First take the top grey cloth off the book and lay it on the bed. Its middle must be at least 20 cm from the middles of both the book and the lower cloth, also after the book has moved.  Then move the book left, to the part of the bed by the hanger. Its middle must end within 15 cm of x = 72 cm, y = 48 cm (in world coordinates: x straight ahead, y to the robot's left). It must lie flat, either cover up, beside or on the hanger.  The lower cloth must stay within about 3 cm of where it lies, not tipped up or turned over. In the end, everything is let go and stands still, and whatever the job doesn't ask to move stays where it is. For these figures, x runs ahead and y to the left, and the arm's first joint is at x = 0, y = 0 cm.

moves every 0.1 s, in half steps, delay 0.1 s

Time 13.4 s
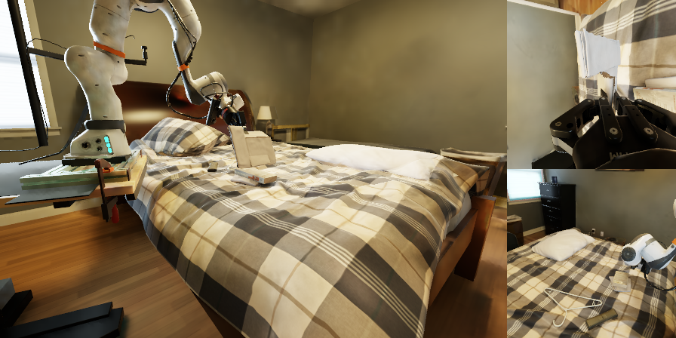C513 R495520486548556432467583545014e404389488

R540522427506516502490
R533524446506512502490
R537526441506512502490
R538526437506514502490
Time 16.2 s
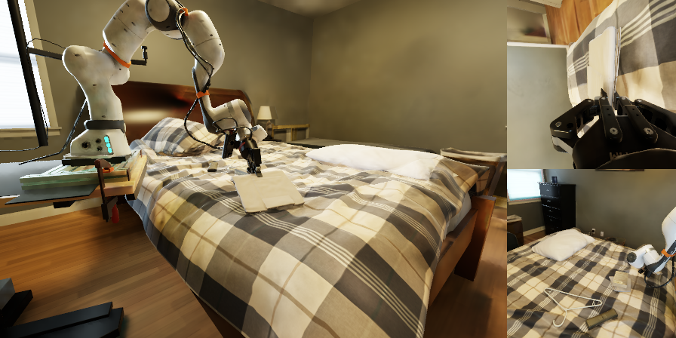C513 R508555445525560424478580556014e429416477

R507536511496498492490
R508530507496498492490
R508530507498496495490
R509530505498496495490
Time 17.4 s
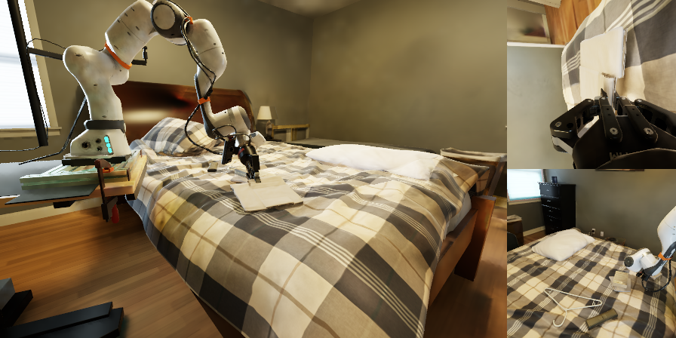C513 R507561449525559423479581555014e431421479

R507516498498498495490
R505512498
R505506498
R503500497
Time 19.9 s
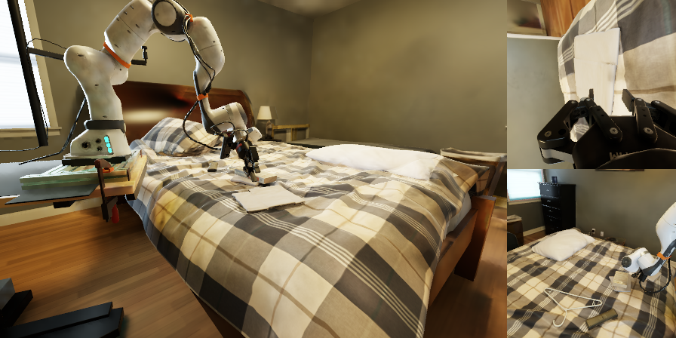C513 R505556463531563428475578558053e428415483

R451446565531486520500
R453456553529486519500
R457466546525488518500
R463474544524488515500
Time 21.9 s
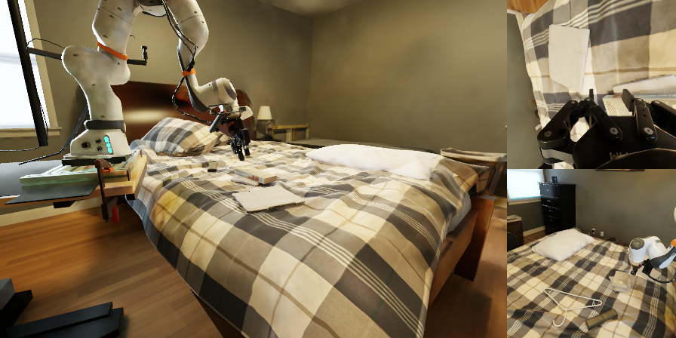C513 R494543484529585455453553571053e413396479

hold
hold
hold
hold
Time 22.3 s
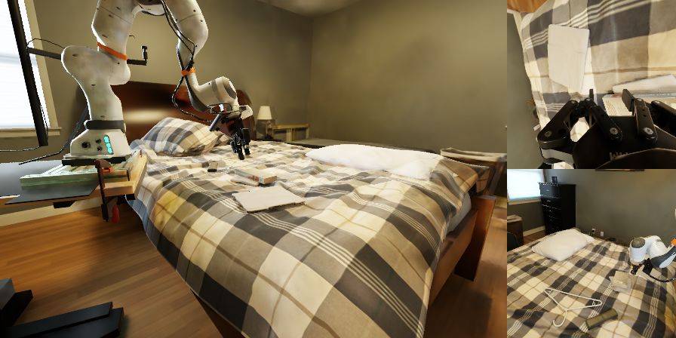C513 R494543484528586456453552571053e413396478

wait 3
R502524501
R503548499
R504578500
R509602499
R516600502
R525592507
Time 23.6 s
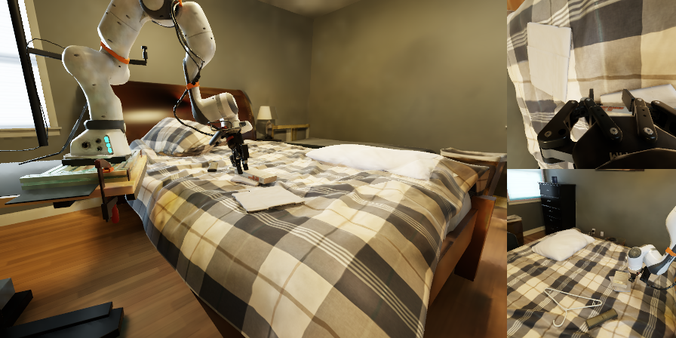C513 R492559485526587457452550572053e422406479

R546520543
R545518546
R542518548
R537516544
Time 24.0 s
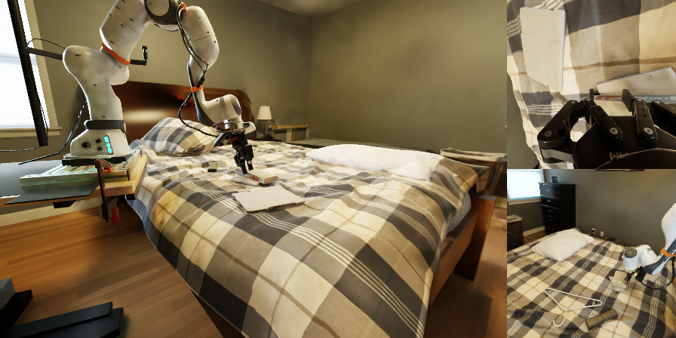C513 R497560491528587459452550572053e424409481

R535514538
R526492522492500497500
R518472509489500496500
R512454513484498492500
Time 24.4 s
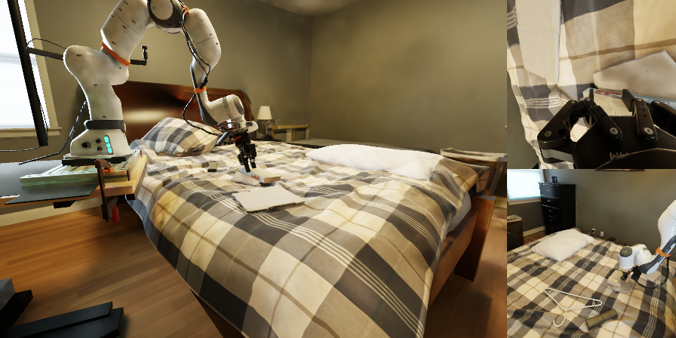C513 R500559497528586459452550572053e425409483

R507436522479496488500
R504444548474496484500
R498460570469494480500
R496476581470496478500
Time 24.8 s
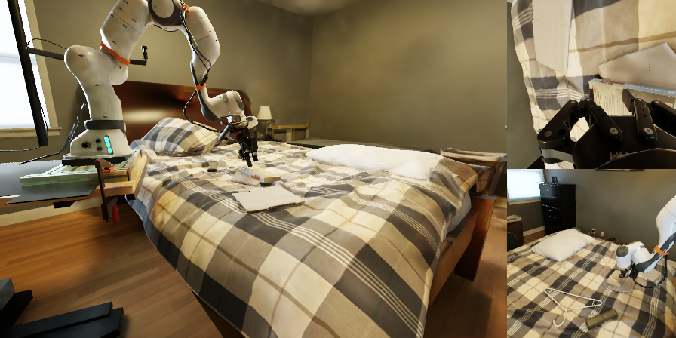C513 R502552501533582453453558566053e423407488

R497490589470496476500
R508498588471494474500
R518506590472494473500
R524514568477496476500
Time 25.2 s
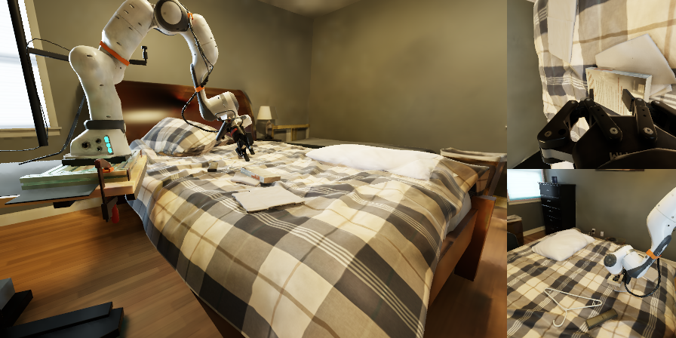C513 R499548515541571443456570556053e421408500

R525522571477494475500
R527524572477494475500
R528526574475494474500
R527524559482496479500
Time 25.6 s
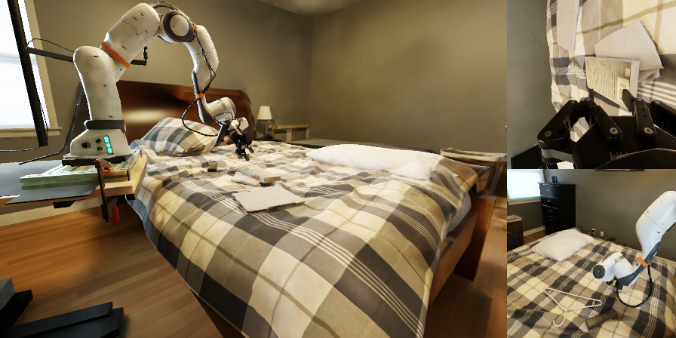C513 R499549526549561437460579547053e421413510

R524534545484496479500
R523540530487496483500
R522542521487496483500
R522540521489496483500
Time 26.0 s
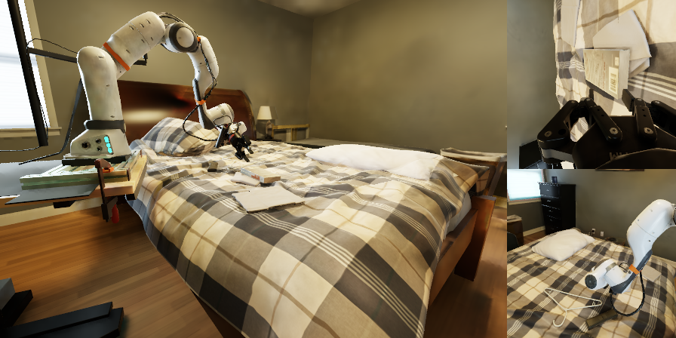C513 R498552533553554435463584540053e421420517

R521532518491498484500
R520528516493498485500
R520524514493498485500
R519524511495498485500
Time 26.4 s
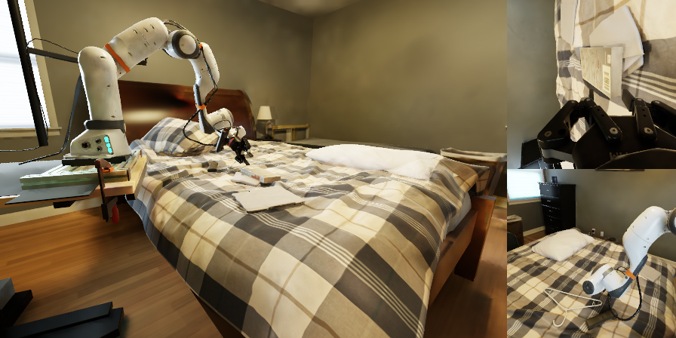C513 R498556534554551433465586538053e422425520

R517526511494496487500
R516526510494496487500
R516520508494496487500
R519516507494498487500
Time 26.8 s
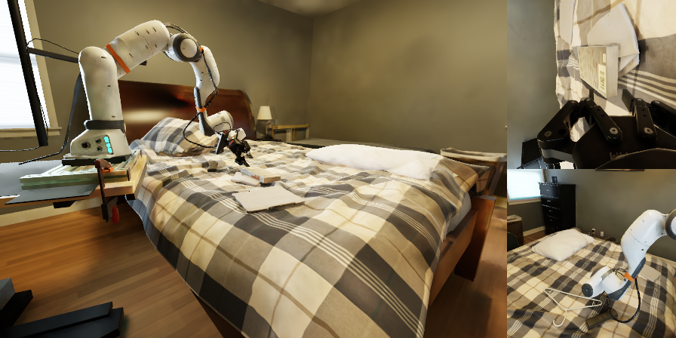C513 R498559535554550433465586537053e422428521

R519510507496498488500
R519508507496498488500
R517506506496498488500
R518506504496498488500
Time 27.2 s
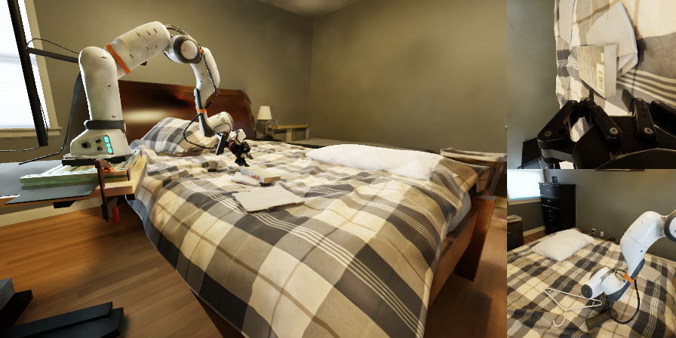C513 R498560535555549432466587536053e422429522

R513508505497498490500
R509508503498498493500
R506504502
hold
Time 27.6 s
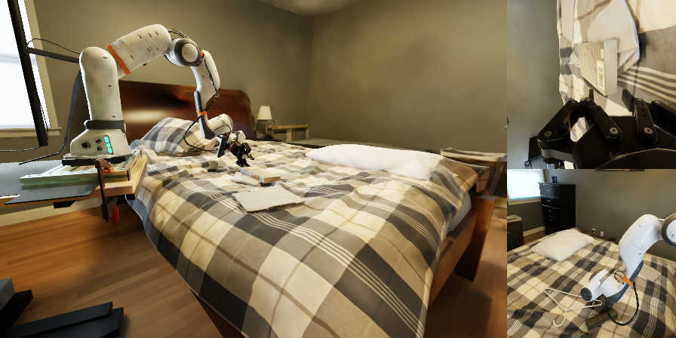C513 R500561536558546432470589534053e422432524

hold
R500496500
hold
R496498499
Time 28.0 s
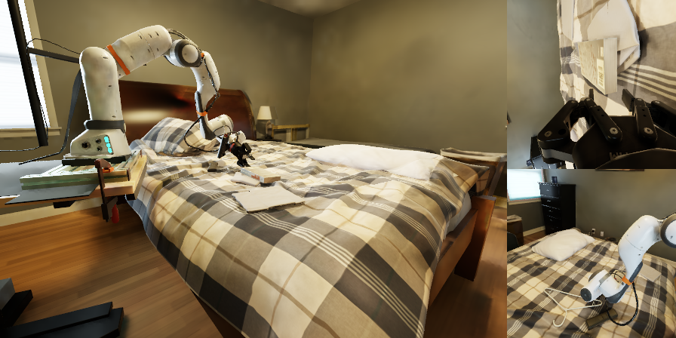C513 R501561536558545432470589534053e422433524

R496498499
R496498499
R496498499
R496498499
R496498499
R503508492
R507516488
R516532478500504500500
R523546472
R530550471
R534550472504504501500
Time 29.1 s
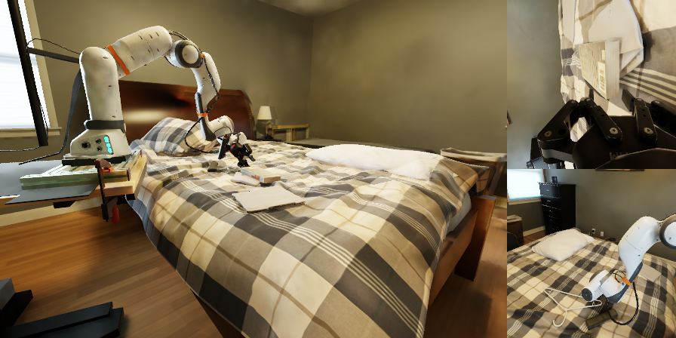C513 R501562534557544431471590533053e423433524

R537540475
R535530479
R532524484
R526520488
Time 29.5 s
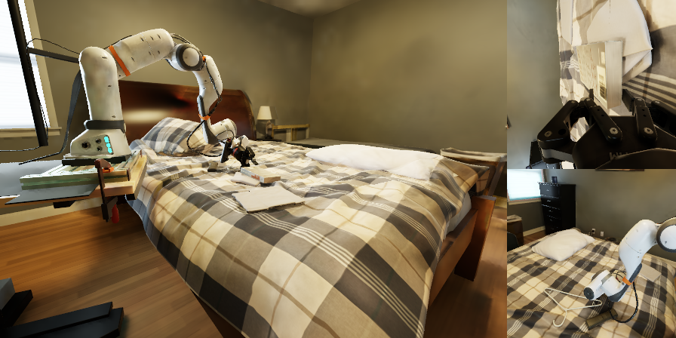C513 R505566528556544430472590534053e425437523

R522520491
R519520494
R516520497
R515518499
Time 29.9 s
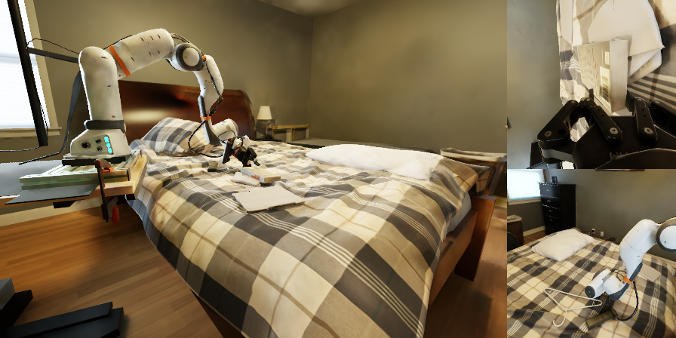C513 R507566526556544430472590534053e425437522

R513518500
R512518502
R512518502
R512518502
R510516502
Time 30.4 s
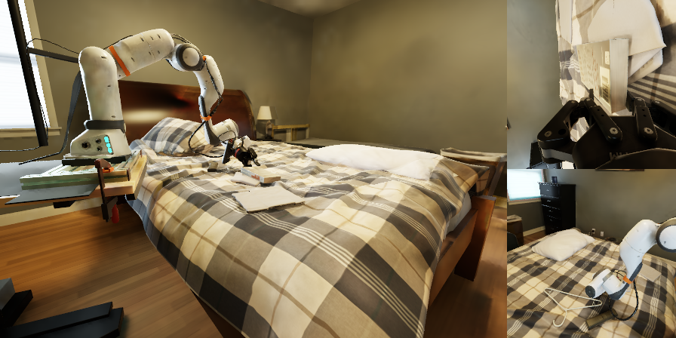C513 R508566526556544430472590535053e425437522

R506512500
R504510501
R499504502501500503493
R497500501501500503493
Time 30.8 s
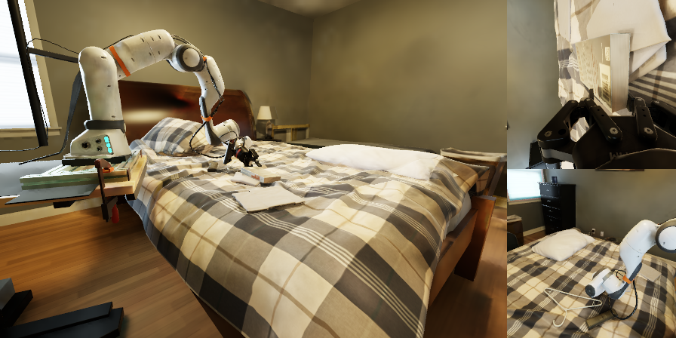C513 R509567526556545431472589535053e426438521

R496496500499500502485
R496488499500500500490
R496488499500500500460
R496486499500500500460
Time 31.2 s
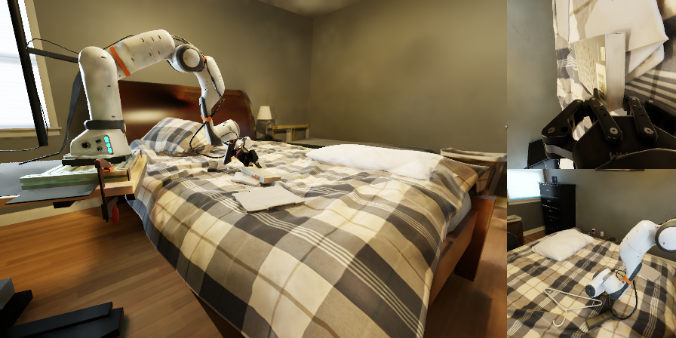C513 R509568526556546431471589535040e426439521

R496486499500500500460
R496486499500500500460
R496486499
R496486499
R496486499
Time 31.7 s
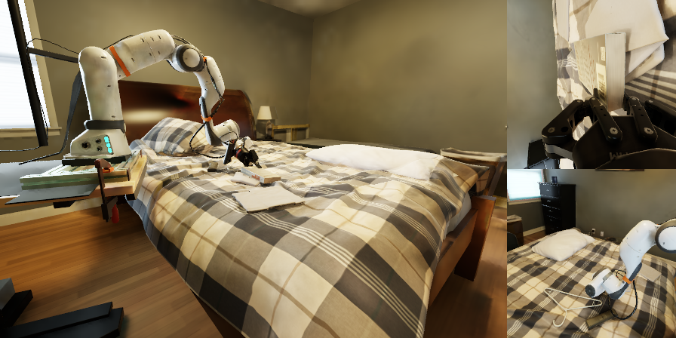C513 R509568526556546431471589535040e426439521

R496488499
R494492498
R492496497
R491498497
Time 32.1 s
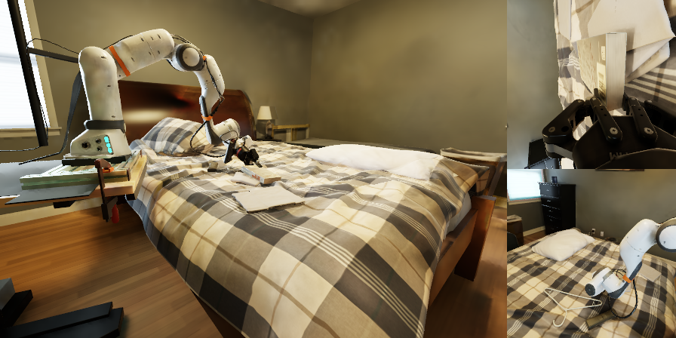C513 R510566526557546431471589535038e426438521

R492500497
R492502497
R492504497
R494504498
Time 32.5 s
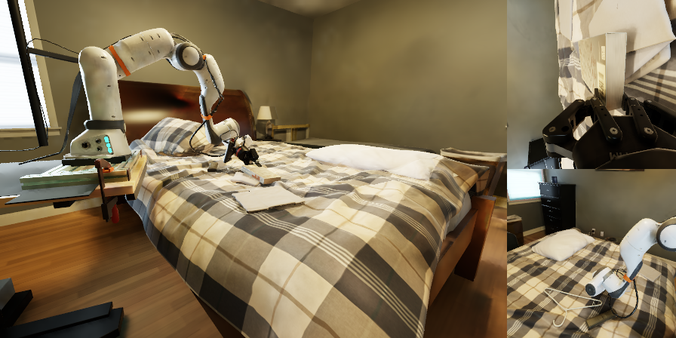C513 R510566526557546431470589535037e426437521

R496504499
R496504499
R496504499
R496504499
R496504499
R498504499
R498504499
R498504499
R498504499
R498504499
R498488499
R498474499
R494442504
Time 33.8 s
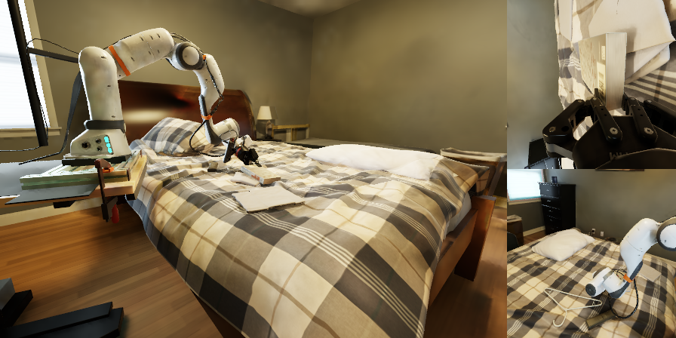C513 R509566526557546431471589535037e426436521

R493410508
R487378519
R483356528497500501465
R479362533497498503469
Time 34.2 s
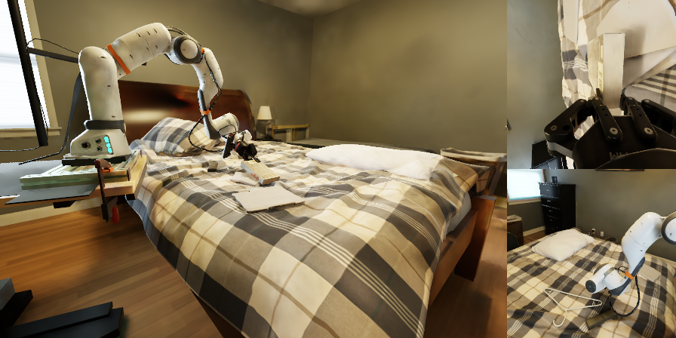C513 R508557526555547431472588538030e424429520

R480374531495496502472
R491406520491494501472
R500430506489494500472
R509450499487494501490
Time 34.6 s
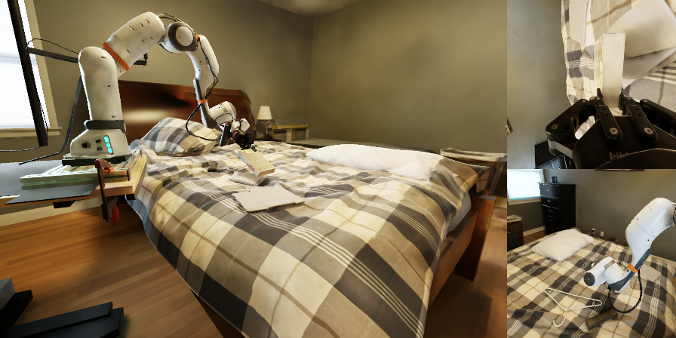C513 R504546531555550432472587541028e420419519

R513458499487496501490
R516460502487496500490
R518458502487496500490
R518462504489496500490
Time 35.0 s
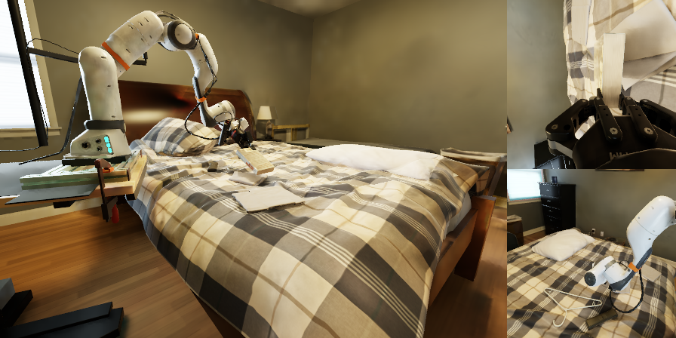C513 R503544530555549432471587539028e419417518

R514472507492496499490
R511484506
R506496502
R504504500
